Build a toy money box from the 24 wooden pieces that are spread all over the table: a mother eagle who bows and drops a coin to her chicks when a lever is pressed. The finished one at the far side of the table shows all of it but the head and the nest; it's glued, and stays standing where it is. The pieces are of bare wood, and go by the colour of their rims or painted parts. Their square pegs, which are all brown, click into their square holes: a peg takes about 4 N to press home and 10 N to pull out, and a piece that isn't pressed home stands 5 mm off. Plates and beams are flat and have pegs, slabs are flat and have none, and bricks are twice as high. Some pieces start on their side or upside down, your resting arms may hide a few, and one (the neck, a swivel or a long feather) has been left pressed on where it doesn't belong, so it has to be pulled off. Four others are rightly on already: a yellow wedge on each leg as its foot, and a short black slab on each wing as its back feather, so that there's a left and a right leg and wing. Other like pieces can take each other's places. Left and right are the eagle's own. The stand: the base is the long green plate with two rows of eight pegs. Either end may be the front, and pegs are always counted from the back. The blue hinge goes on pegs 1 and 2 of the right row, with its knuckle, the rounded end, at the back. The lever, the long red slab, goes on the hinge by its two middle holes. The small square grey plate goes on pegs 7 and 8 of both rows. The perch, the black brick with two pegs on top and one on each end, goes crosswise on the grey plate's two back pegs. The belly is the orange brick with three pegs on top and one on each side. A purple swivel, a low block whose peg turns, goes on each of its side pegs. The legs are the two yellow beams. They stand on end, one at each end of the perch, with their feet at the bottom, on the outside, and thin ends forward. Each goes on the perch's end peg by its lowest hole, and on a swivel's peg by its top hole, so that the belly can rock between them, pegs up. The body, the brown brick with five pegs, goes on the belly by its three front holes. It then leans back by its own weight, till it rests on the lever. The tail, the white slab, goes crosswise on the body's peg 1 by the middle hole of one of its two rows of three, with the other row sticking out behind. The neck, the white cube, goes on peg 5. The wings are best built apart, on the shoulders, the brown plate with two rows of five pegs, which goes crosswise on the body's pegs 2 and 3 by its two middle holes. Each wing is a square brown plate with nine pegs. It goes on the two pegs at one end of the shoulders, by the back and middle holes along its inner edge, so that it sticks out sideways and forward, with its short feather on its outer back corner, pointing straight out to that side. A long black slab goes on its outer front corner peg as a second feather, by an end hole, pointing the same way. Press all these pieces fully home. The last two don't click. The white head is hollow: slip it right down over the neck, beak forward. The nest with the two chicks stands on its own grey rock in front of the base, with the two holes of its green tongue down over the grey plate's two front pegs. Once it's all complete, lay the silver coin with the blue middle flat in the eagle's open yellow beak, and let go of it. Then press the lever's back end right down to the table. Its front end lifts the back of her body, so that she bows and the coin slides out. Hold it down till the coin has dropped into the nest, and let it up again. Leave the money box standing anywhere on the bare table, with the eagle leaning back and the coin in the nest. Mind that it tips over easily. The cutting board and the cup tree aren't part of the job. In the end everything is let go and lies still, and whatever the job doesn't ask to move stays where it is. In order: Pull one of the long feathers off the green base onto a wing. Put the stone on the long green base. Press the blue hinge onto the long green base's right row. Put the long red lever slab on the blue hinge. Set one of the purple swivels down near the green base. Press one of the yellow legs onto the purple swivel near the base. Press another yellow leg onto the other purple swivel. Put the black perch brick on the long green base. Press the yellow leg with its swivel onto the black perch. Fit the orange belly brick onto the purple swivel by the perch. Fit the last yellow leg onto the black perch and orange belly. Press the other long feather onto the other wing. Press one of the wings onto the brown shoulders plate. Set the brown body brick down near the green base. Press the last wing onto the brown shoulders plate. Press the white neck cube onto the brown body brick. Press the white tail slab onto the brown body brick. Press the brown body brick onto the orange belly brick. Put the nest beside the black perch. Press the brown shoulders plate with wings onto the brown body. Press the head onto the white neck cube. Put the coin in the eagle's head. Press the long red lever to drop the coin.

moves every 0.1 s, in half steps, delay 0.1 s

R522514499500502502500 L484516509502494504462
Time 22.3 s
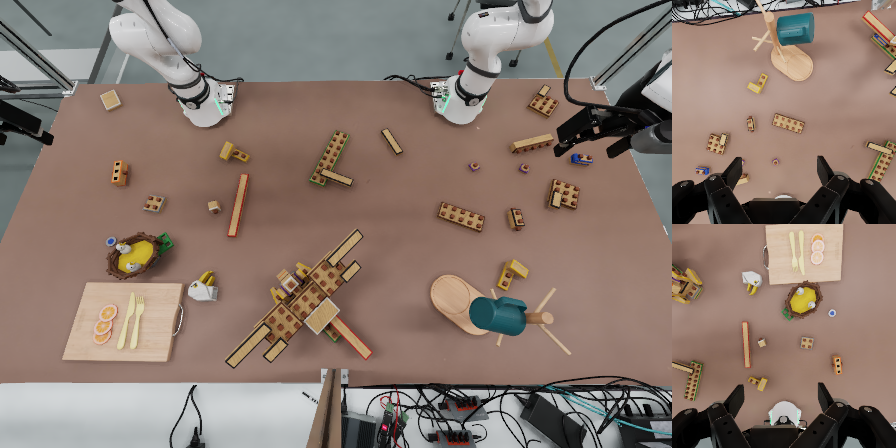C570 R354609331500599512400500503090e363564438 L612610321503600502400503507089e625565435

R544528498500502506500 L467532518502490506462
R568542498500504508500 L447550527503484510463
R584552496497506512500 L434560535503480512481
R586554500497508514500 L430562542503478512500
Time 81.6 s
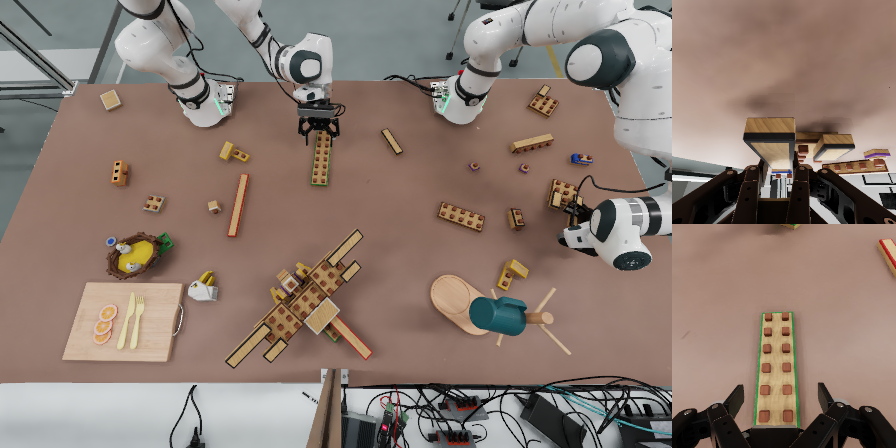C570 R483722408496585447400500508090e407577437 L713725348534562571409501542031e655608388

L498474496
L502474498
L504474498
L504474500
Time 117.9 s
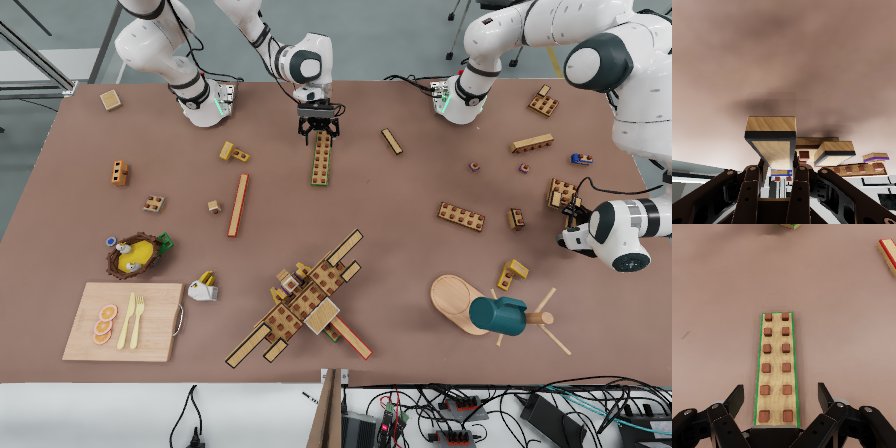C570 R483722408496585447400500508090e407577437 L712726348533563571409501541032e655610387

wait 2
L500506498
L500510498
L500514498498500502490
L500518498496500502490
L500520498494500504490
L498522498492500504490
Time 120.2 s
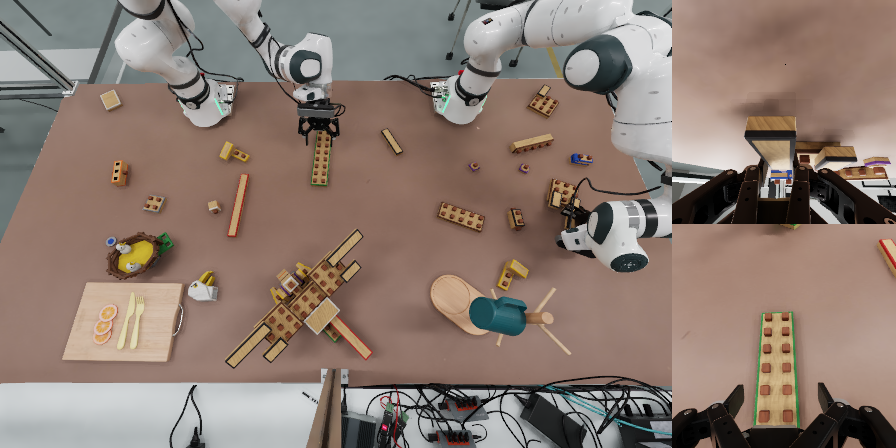C570 R483722408496585447400500508090e407577437 L712728347533563570409502541032e655610387

L502498500500500500522
L502498500500500500522
L502498500500500500515
L502496500
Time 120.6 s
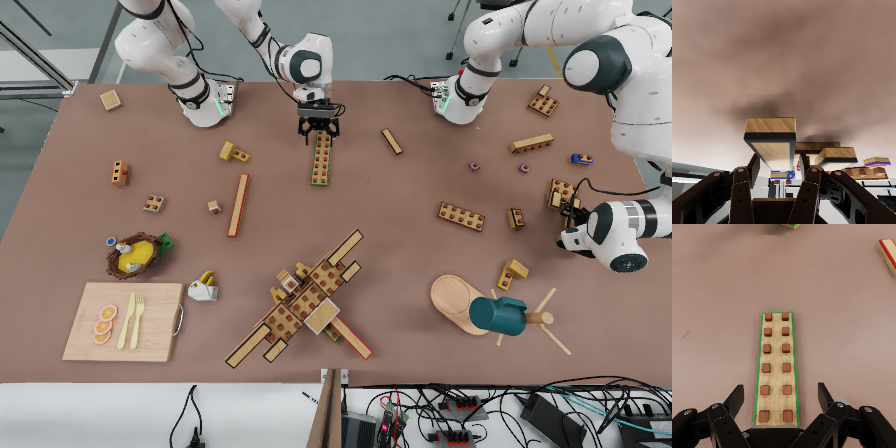C570 R483722408496585447400500508090e407577437 L712728347533563570409502541052e655611387

L502494500
L500494500
L500494502
L500496502
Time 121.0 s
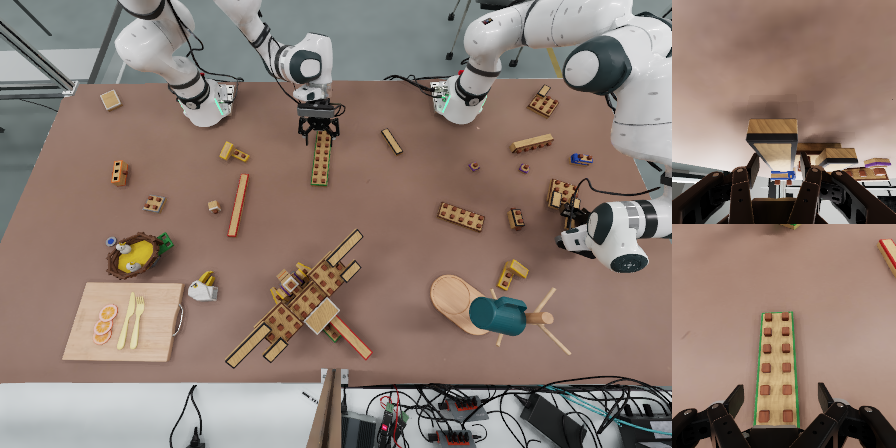C570 R483722408496585447400500508090e407577437 L713728347533563570409502541053e655611387

L500496502
L500496502
L500496502
L498492498
L496490496
L491482487
L487476479
L479466471
L474460465
L468456458
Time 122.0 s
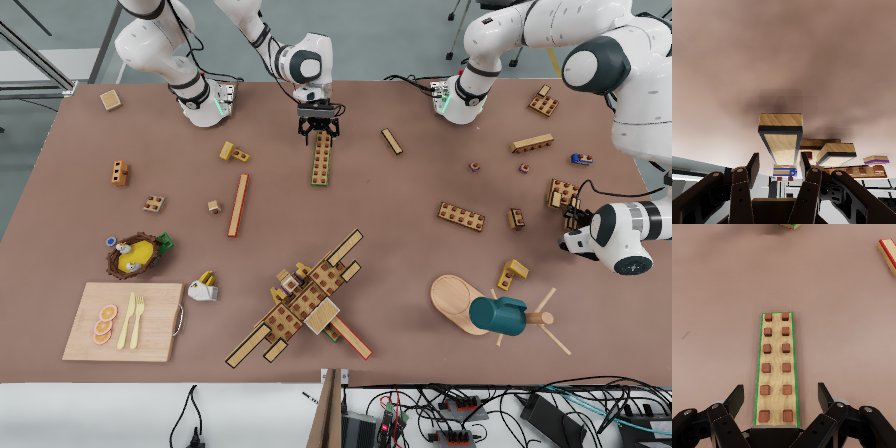C570 R483722408496585447400500508090e407577437 L712725344534563570409504541053e654611386

L466456454
L472472466502498506500
L479488481502498508500
L484502493502498508500
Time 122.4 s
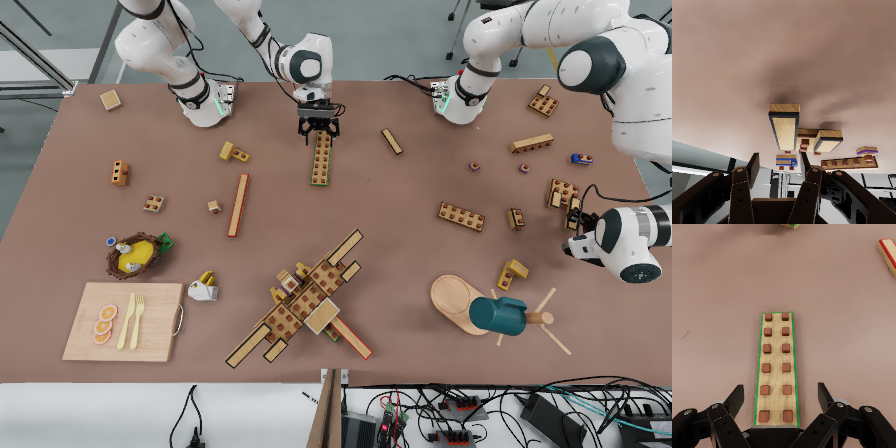C570 R483722408496585447400500508090e407577437 L710718338536562569409506542053e652611385

L486510501503498510500
L486512503503498510500
L486510501503498510500
L490508499502498506500
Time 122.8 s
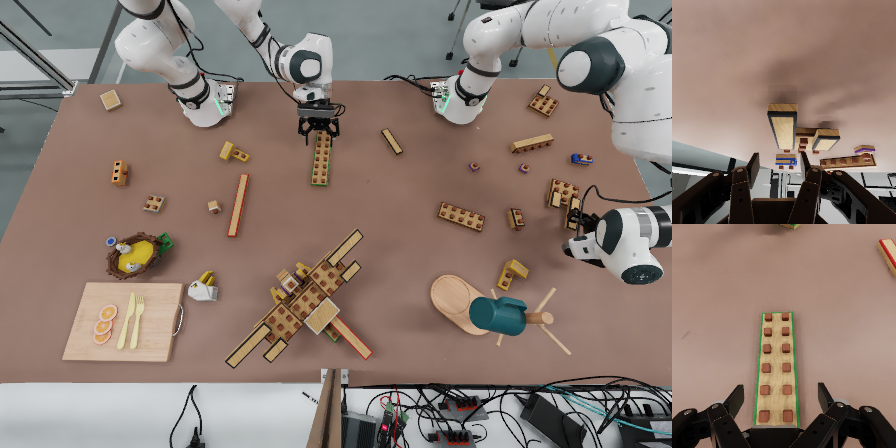C570 R483722408496585447400500508090e407577437 L709718338535563570409504542053e652611385

L494506498
L498502498
hold
hold
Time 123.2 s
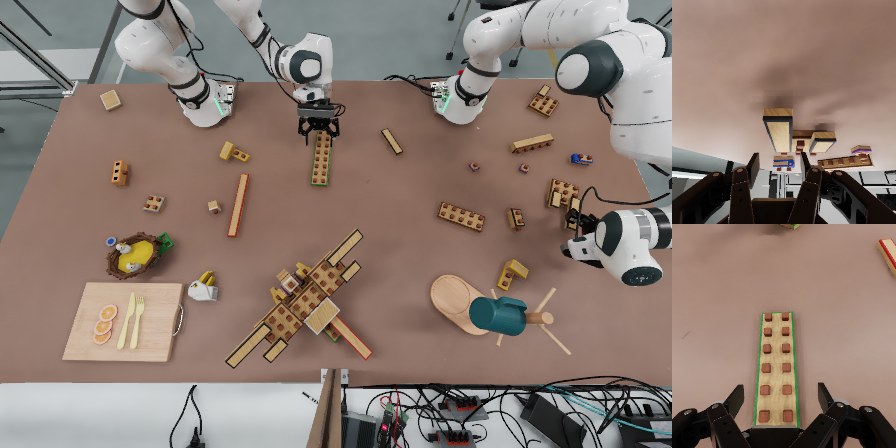C570 R483722408496585447400500508090e407577437 L708719338533563570409502541053e652612385

hold
hold
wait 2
R489486487502498506500 L503480510496498502536
R475470475505496512500 L507458518492496504536
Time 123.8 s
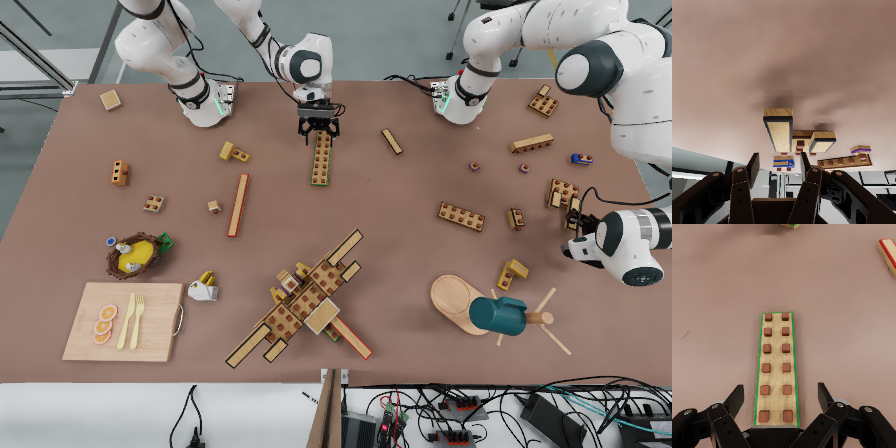C570 R483722408495585447400500508090e407577437 L708719337533563570409502541054e652612385

R458460454509492518500 L518450543484494505535
R445452437509490520500 L527446567478494507521
R436454431511490523500 L531452590474494509507
R425460434513490523500 L529462606472494509500
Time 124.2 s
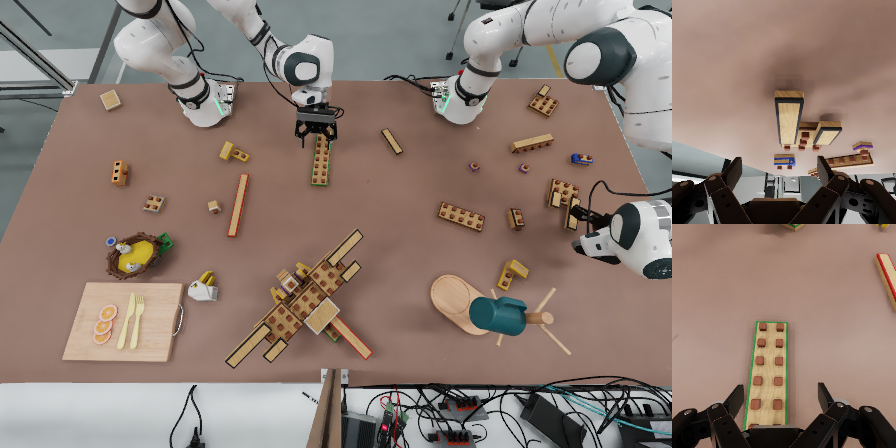C570 R480719403490587451400492505090e404576436 L711715339530567568408503538089e654608388

R419466440515490525500 L524472615471494511500
R419470442515488523500 L520480617471494511500
R434476459511490519500 L507486596476496507500
R434478459513490517500 L507490594476496507500
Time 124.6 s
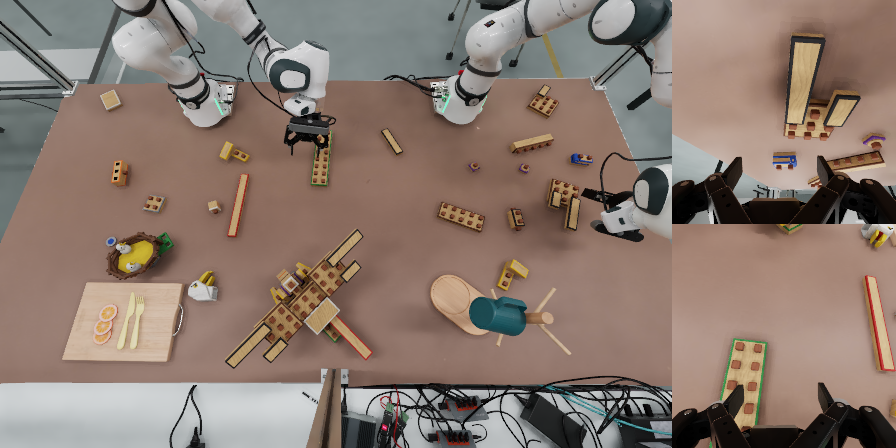C570 R470714392482589458402479498090e398573435 L719710351524576560406504533089e657592400

R430478460515490517500 L509494593476494507500
R422476452519488519500 L515496599474494509500
R432478458513490515500 L512496587478496507500
R430478456515490513500 L515496591478494507500
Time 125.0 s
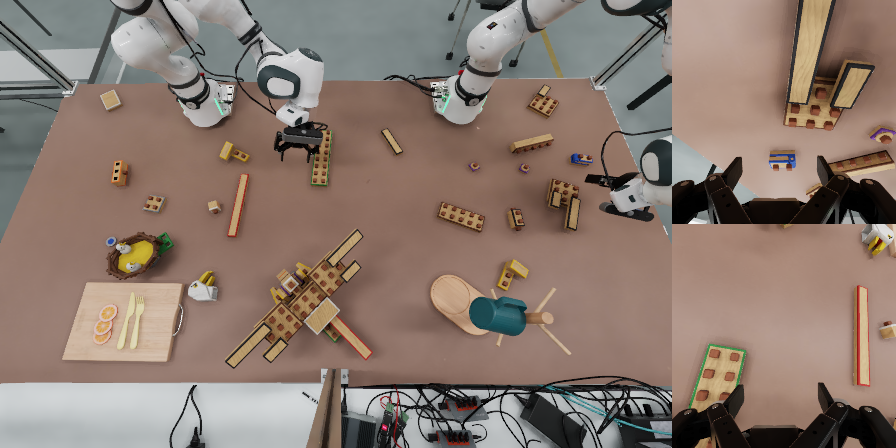C570 R460712384475590465405470489090e394571434 L724710364519584551404504529089e658583411

R426478458517488511500 L513496591476494509500
R418478456521486513500 L515496595474492509500
R430480462518490509500 L510496583476494507500
R426480462518490509500 L512498585476494507500
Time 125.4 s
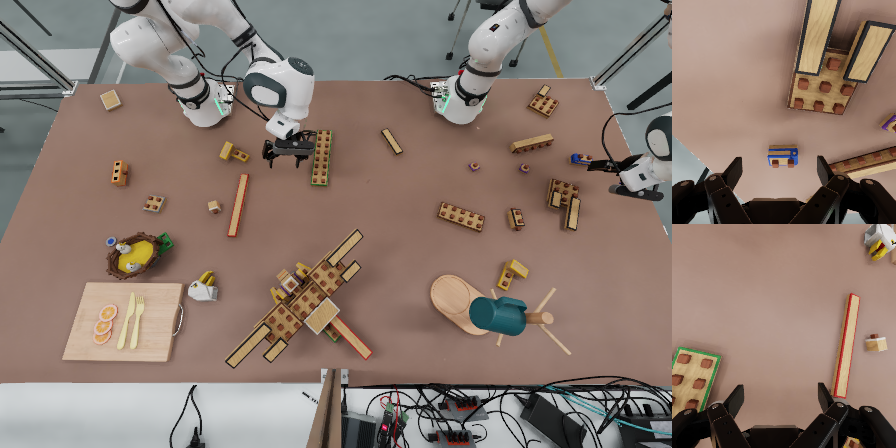C570 R453710378472592472408466481090e390570433 L729710373514589544403502525089e659578419

R422480464520488507500 L510500583476494507500
R412480461524486507500 L510504587474494509500
R428482468518488505500 L502504570480494507500
R426482468518488503500 L497514556484496505500
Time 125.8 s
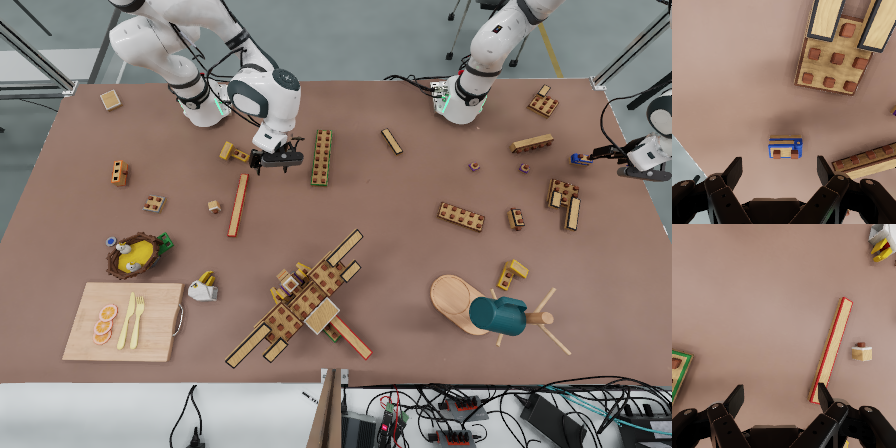C570 R441708371469593482411465469090e386568433 L735711386507594534402500520089e659575427

R421484472520486503500 L490524542486496503500
R411484469524484501500 L486534531486498503500
R429486476518488501500 L485528525488498501500
R425486474518488499500 L487520519492500500500
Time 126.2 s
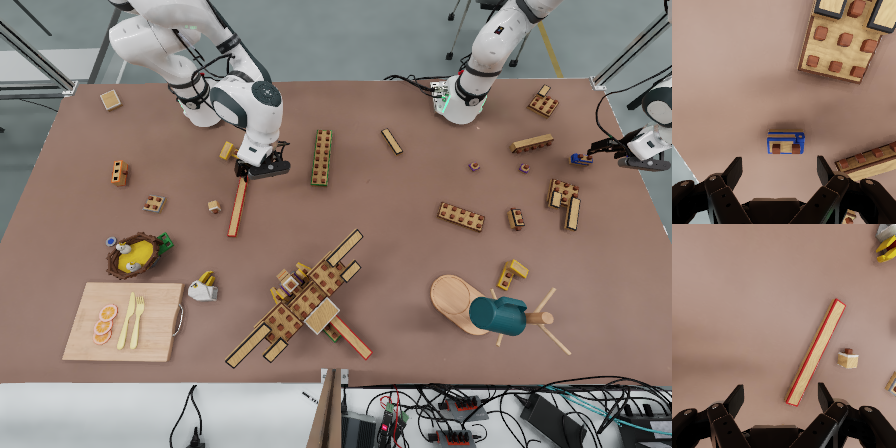C570 R431707366469595491415468459090e383568433 L736714392504596528401499517089e660574430

R423488478520486497500 L487510513
R411488475524484495500 L488506507
R427488480516488495500 L488504505
R423490480516488493500 L488504507
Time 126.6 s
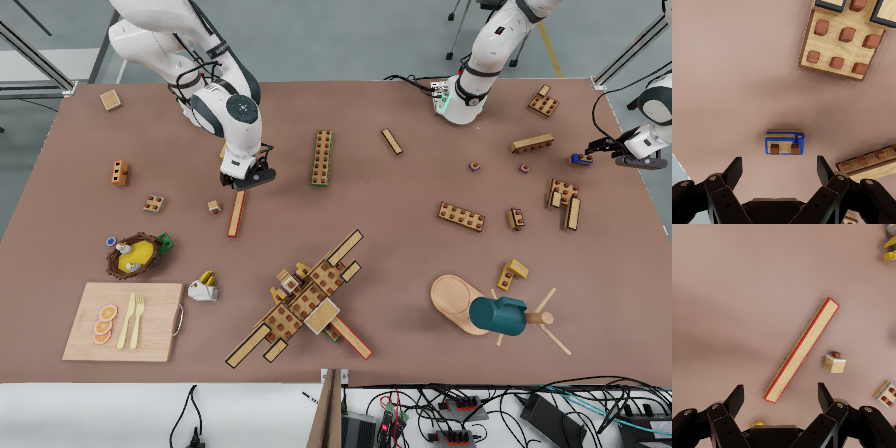C570 R420706361471596500418475449090e380567432 L736715393504596527401499517089e661574430

R421490484516484491500 L488502507
R413492483519482487500 L490500507
R429492486514486491500 L494494506
R425492486513486489500 L496490502
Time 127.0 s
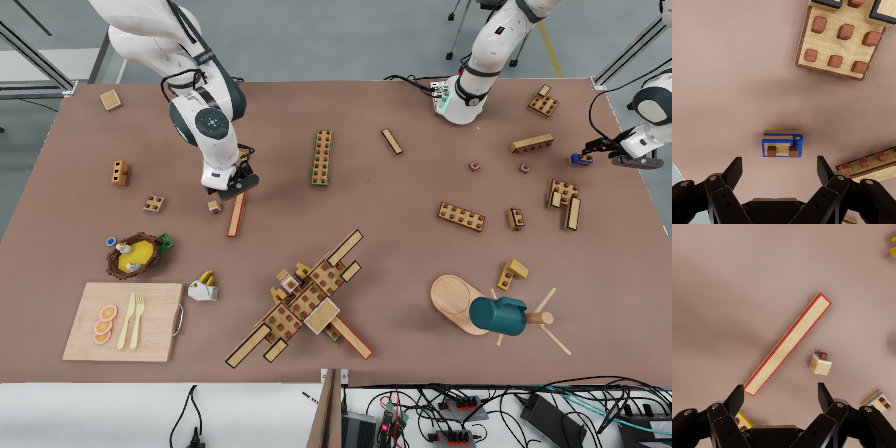C570 R411706358475597507421484441090e377567432 L735717393504597526401500517089e661574430

R423494488513484487500 L496490498
R413496487515482483500 L496494496
R428494490509486486500 L498498498
R422496490507486484500
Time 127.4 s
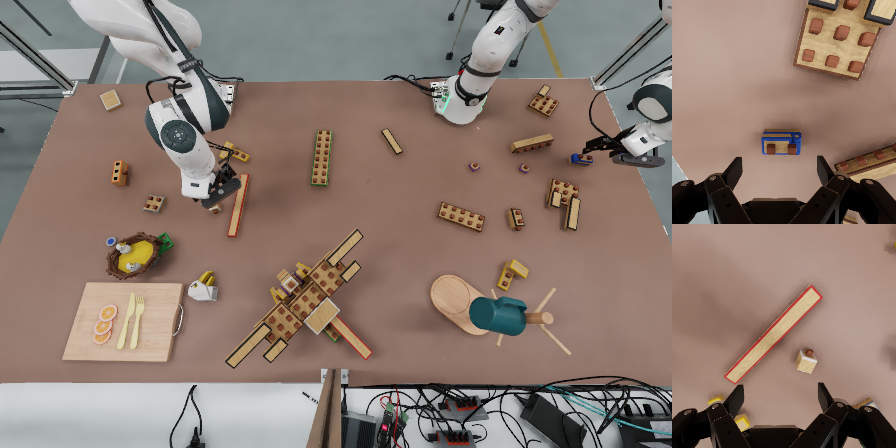C570 R398705354482597514426496433090e373566432 L734716394505597525402500518089e659573431

R422498492507484482500
R414500492507482478500 L502504502
R428500492503486482500
R424500492499486482500
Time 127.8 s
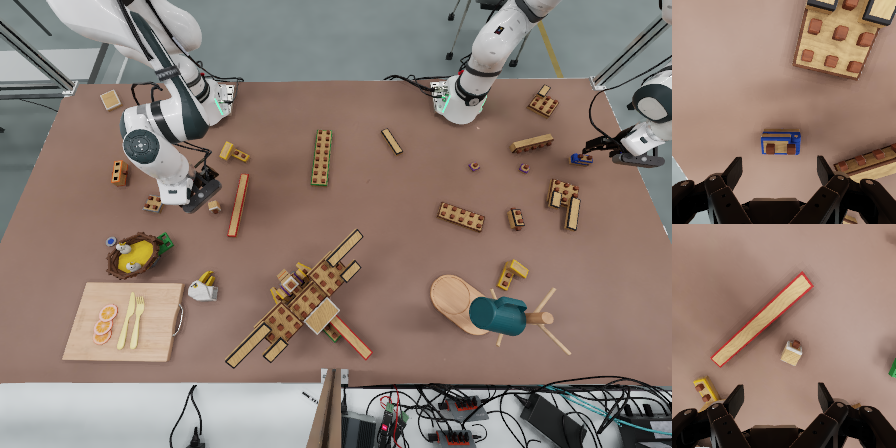C570 R387706352489598518433506426090e370566431 L734715394505597525402500518089e659573431

R422502494497484480500
R414504496497480478500
R428502498497486482500
R424502500495486482500
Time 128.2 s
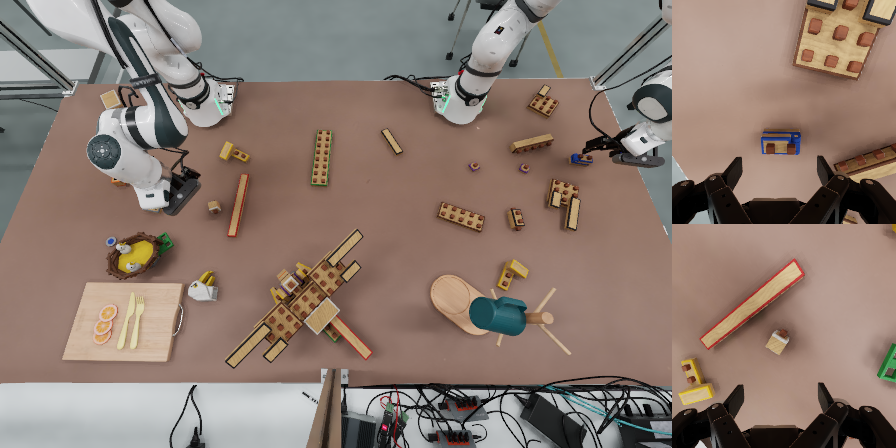C570 R375706351498598519441514421090e367566431 L734715394505597525402500518089e659573431

R422502500493484482500
R414504500491482480500
R428502502491486484500
R424504504489486485500
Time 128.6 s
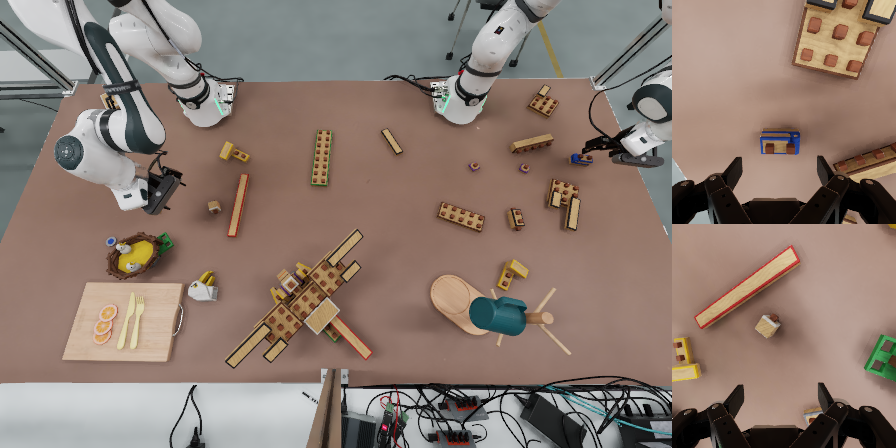C570 R364707350507598518450519415090e364566431 L734716394504597525402500517089e659573431

R422506506487486485500
R413508508485482483500 L504500496
R429506508487488487500 L504498496
R423506510485488487500 L504498496
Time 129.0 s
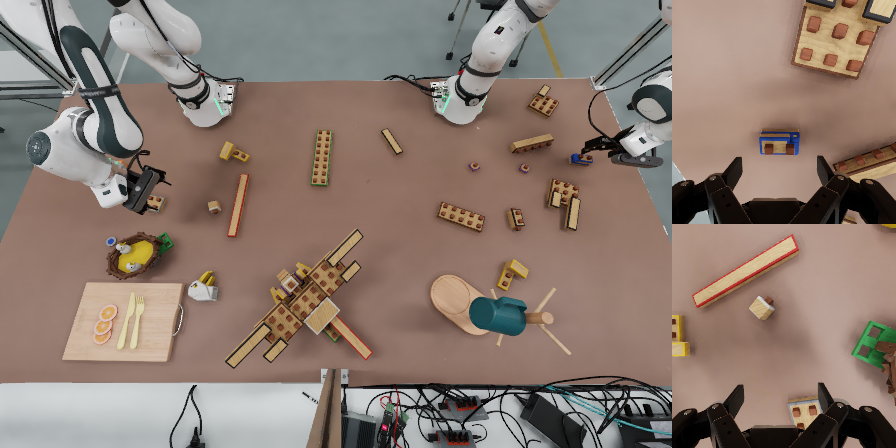C570 R352708350514598513459518410090e361566431 L734716394504597526402500517089e659573431

R421510512483486489500 L504498496
R413512514481482487500
R427512514484488491500
R429516514484488495500
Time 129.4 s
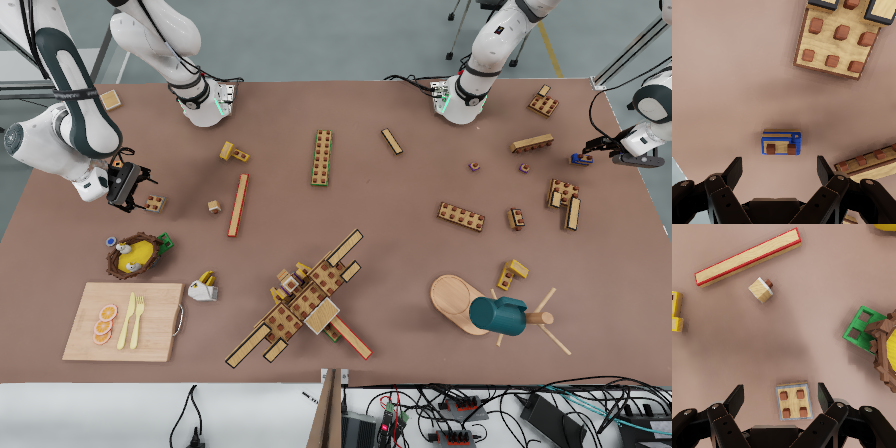C570 R342709351520598508467514407090e358566431 L734716394505597525402500517089e659573431

R435522513484490497500
R439524513484490497500
R443526515486490497500
R449526511490494499500
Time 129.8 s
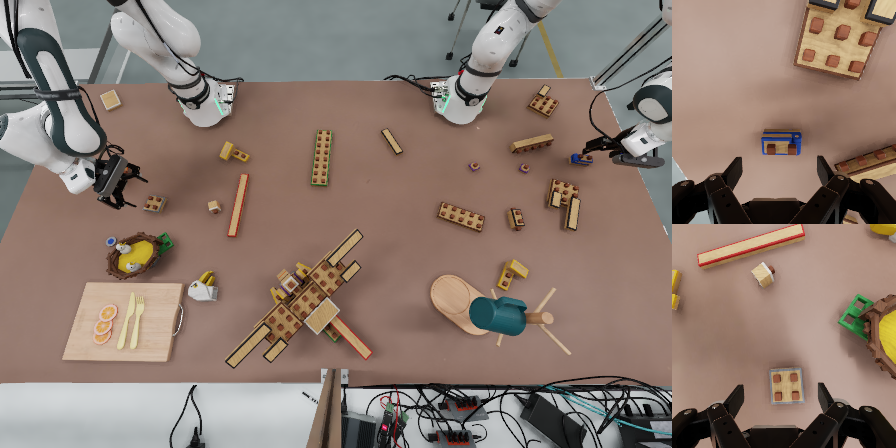C570 R332710353525597500475507403090e356566432 L735716394504597525402500517089e660573431

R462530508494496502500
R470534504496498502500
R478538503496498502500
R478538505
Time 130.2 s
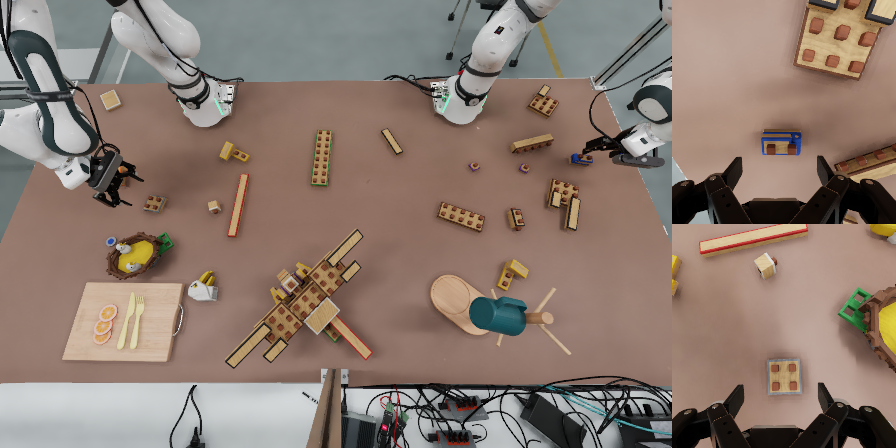C570 R328711354526596496478502402090e355566432 L735716394504597525402500517089e660573431

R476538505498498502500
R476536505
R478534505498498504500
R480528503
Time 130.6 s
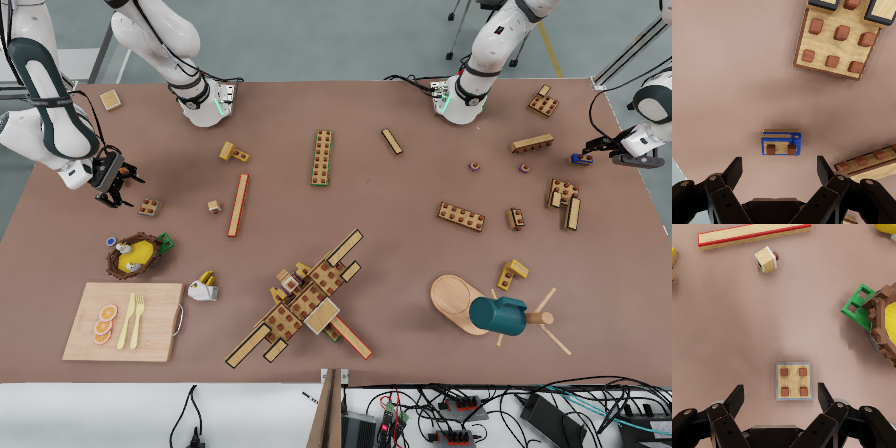C570 R327715355527596495480501402090e354567429 L734716393504597525402500518089e660573431

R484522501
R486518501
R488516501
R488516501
